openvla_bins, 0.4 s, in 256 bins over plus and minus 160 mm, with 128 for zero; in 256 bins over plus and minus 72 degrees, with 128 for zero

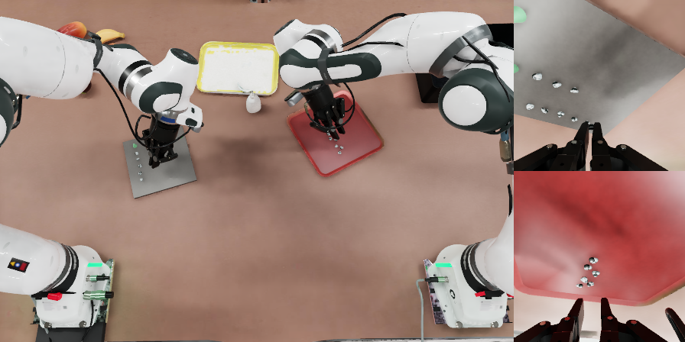R 246 -116 1096, 50 72 48, 70 -67 26, 22. L -301 -25 1060, -38 68 63, 72 64 -26, 8. Camera 1045, -1 -35 -94

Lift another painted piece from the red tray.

128 128 128 128 128 127 63 128 128 129 128 128 128 1
